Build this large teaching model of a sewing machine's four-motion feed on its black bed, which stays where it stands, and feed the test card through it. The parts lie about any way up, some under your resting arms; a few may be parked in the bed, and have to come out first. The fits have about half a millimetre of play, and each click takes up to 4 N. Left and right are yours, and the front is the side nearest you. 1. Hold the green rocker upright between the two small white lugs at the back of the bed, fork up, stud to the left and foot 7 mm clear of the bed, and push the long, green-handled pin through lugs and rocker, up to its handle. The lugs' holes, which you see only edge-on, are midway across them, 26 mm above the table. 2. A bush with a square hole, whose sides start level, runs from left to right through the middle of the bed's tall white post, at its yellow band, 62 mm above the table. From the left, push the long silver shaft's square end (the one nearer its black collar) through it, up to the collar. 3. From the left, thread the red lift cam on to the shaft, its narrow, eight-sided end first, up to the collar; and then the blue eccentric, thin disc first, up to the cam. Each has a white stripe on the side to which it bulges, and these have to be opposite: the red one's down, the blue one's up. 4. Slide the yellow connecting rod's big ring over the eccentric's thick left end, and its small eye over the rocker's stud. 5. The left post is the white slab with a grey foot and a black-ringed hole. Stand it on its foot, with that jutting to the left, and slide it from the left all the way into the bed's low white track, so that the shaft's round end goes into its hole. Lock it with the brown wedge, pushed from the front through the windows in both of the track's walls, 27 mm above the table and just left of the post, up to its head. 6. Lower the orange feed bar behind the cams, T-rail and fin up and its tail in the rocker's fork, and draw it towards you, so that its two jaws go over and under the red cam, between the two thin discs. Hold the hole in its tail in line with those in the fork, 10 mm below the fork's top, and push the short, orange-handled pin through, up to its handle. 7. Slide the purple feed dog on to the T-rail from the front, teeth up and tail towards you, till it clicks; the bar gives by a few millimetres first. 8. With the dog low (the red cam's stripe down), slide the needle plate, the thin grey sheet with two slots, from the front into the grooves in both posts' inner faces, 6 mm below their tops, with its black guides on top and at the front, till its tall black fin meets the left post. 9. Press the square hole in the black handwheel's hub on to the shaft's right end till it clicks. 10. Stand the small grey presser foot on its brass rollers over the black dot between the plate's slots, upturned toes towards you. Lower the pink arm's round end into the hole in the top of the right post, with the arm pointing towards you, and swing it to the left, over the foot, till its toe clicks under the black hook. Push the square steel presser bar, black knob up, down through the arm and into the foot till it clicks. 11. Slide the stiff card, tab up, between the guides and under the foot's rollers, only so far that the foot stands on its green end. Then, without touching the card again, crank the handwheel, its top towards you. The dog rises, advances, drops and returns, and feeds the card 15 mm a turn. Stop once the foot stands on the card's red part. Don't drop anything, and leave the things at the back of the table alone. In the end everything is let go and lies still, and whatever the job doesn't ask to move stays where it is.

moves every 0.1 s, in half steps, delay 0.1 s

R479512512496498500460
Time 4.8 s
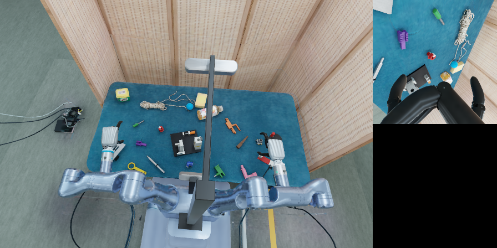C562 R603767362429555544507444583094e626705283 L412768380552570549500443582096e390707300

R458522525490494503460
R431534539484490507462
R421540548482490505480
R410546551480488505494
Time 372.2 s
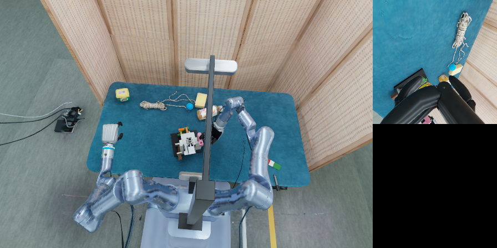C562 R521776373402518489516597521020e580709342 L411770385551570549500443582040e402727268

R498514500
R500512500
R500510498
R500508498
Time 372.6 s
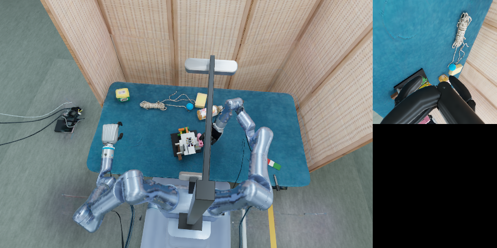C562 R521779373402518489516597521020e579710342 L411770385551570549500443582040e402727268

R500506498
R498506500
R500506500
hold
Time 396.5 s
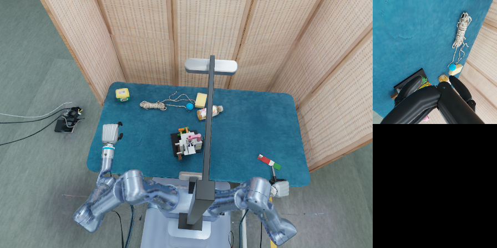C562 R633813324499551586600499501018e594743252 L411770385551570549500443582041e402727268

R484484501507492487490
R468470498514484475490
R447462494517476465490
R439450495523470456490
R432446499525464454490
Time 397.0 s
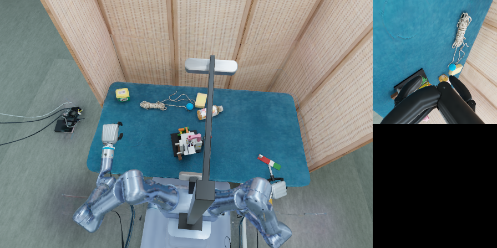C562 R626806324497540592597478513018e590744249 L411770385551570549500443582041e402727268

R428446501523462454490
R426448506523460456490
R427446510525458456490
R427448516521452460490
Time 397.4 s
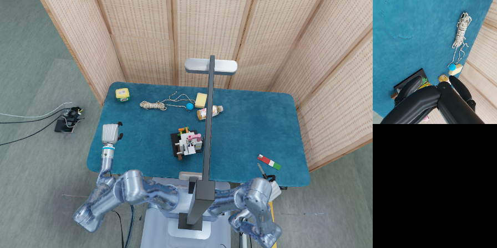C562 R612795324482527595578445530018e584748250 L411770385551570549500443582041e402727268

R425452522517448463490
R430454525516446467490
R430456529514444469490
R432460533510442471490
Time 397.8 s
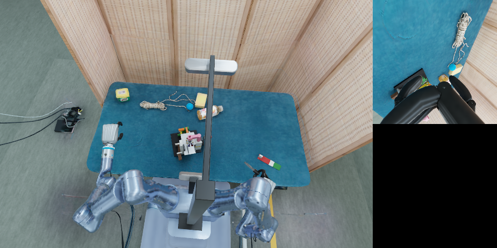C562 R597786328454523586546424546018e585750256 L411770385551570549500443582041e402727268

R433462537506442473490e556480520
R431464537502442472490e573462515
R431466539498442470490
R427464542496442468490
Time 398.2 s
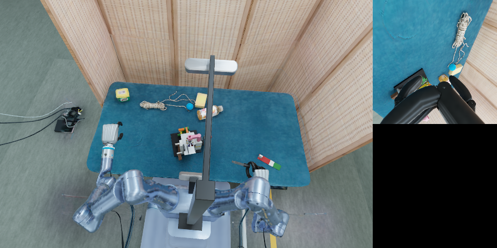C562 R583778336429533562508417555018e598745262 L411770385551570549500443582041e402727268

R423464542493444464490
R419464542491446463490
R419466542491446461490e572402557
R417466542491450457490e559392558
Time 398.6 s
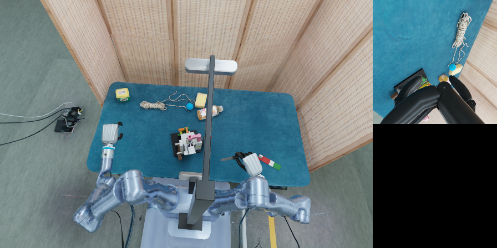C562 R564769346422558525461424552018e618725275 L411770385551570549500443582041e402727268

R417464544490456451490
R411464547496460448490
R410464551504464446490
R406466553514466447490
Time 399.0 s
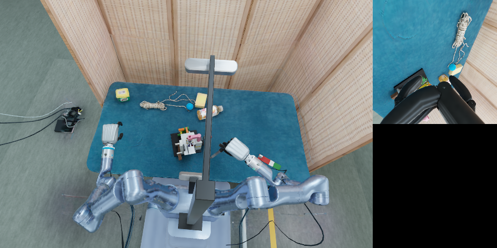C562 R548762355441580504427444539018e625706288 L411770385551570549500443582041e402727268

R406466553522468448490e487452573
R406470553530472452490e483482565
R408470553539474455490
R413478549541478463490
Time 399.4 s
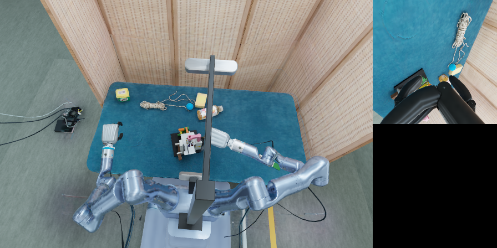C562 R526754367476596515404474509018e622697305 L411770385551570549500443582041e402727268

R417480544544478469490
R430490535538482475490
R438490533536484477490e466532551
R454506528527488482490
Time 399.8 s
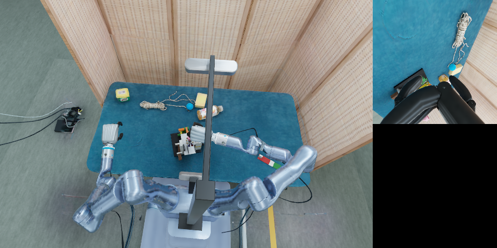C562 R512752374490592538401492492018e617701316 L411770385551570549500443582041e402727268

R464512523523490486490
R483520511512496493490
R494522502
R500516500
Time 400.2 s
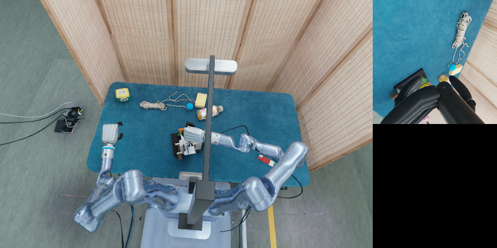C562 R506754378494587549401501486018e612706321 L411770385551570549500443582041e402727268

R500506500
hold
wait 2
R502500500498498500490
R502502498496494500490
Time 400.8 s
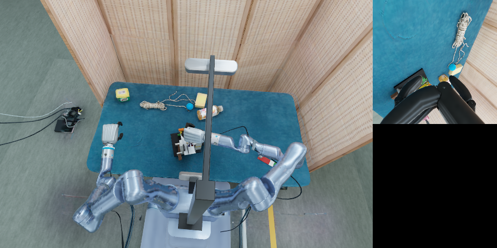C562 R506755378494587549401501486018e612707322 L411770385551570549500443582041e402727268

R502502498496492498490
R502500498496492498490
R502500498
R500504500
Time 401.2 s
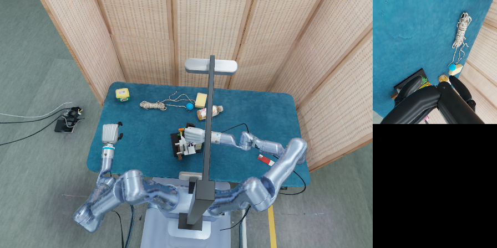C562 R507756377493588546402501482018e611701324 L411770385551570549500443582041e402727268

R500506500
R500506500
R500504500
R500506500
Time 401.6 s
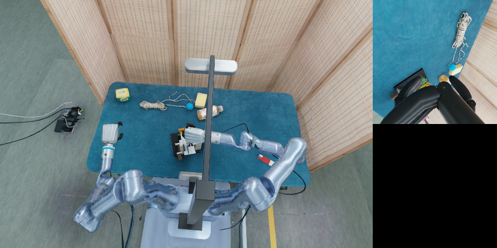C562 R507757377493588546402501482018e611701324 L411770385551570549500443582041e402727268

R500506498
R500506498
R502506500
R502506500
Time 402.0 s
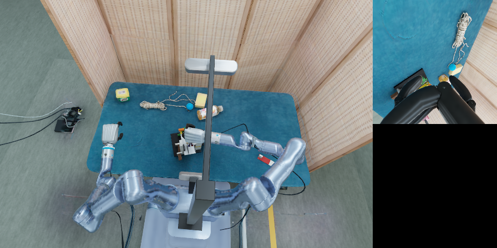C562 R507758377493588546402501482018e611702324 L411770385551570549500443582041e402727268

R502506500
R500506500
R500506500
R500506500
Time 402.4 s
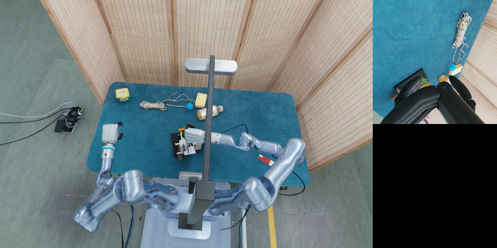C562 R507758377493588546402501482018e611703324 L411770385551570549500443582041e402727268

R502506500
R502506498
R500510500
R500514500
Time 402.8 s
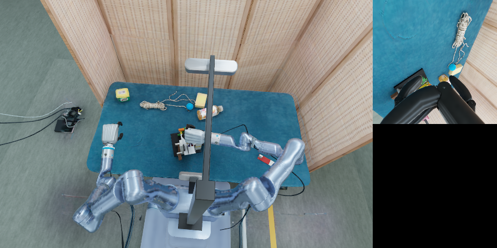C562 R507760377493588546402501482018e611704324 L411770385551570549500443582041e402727268

R502514498
R502514498
R502518498
R502518498
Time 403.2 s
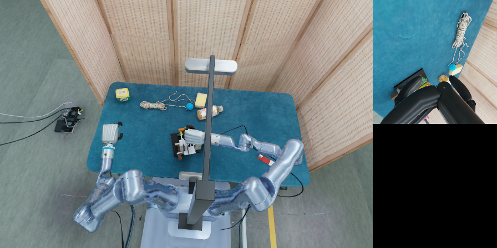C562 R507762378492588547402501481018e610706324 L411770385551570549500443582041e402727268

R500500500500500500490
R500500500
hold
hold
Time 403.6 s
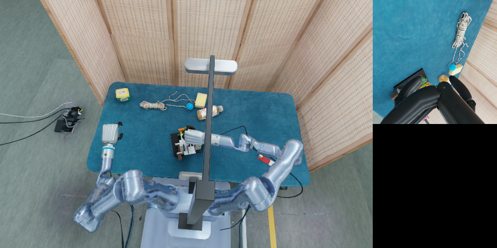C562 R507762378492588547402501482018e610707324 L411770385551570549500443582041e402727268

hold
R502506500
R502512498498500502490
R502514496
R502514496
R500500500500500500490
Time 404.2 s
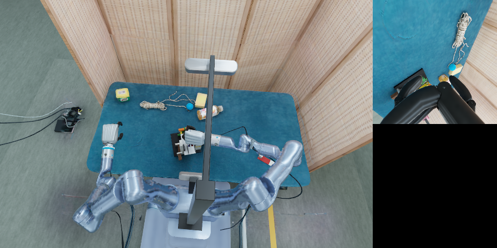C562 R507763378491588547402500481018e610708323 L411770385551570549500443582041e402727268

R500500500
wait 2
R500504498
R500510496496500502490
R500512498
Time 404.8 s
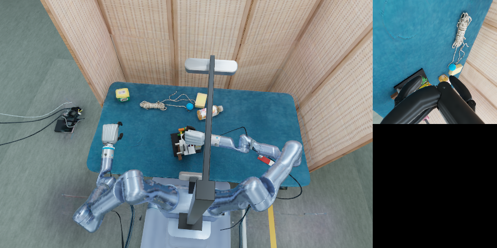C562 R507764378491588547402500481018e610708323 L411770385551570549500443582041e402727268

R500510498
R500500500500500500490
hold
hold
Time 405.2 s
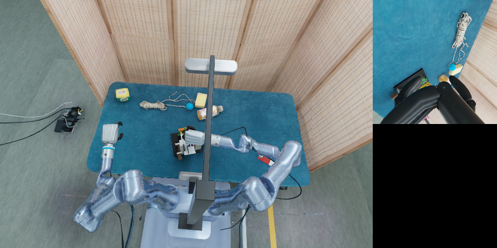C562 R507764378490588547402499481018e610709323 L411770385551570549500443582041e402727268

hold
R500500496
R500498494498500498490
R500500496
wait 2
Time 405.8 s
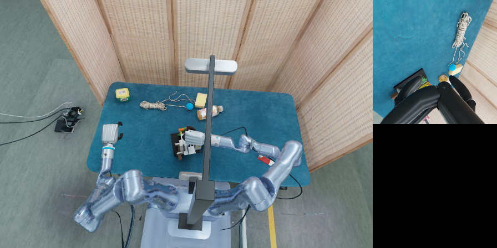C562 R507764377491588547402500481018e610708323 L411770385551570549500443582041e402727268

hold
R500506498
R500510498
R500510498
R500500500
hold
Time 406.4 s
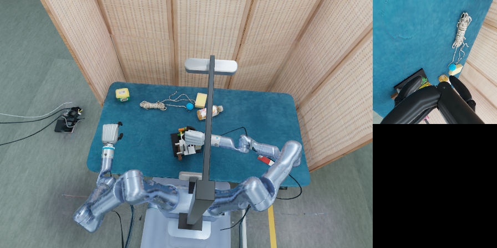C562 R507764378491588547402499481018e610709323 L411770385551570549500443582041e402727268

hold
hold
hold
R500498498
R500496496
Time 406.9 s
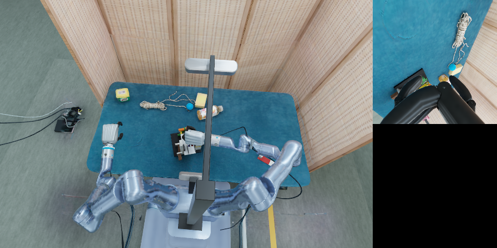C562 R507764378491588546402500481018e610708323 L411770385551570549500443582041e402727268

hold
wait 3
R500502500
R500508500
R498508500
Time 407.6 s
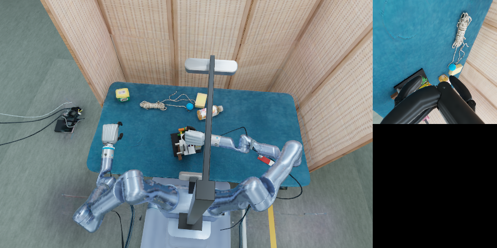C562 R507764377491588546402499482018e610708323 L411770385551570549500443582041e402727268

R500510500
R500500500
R500500500
hold
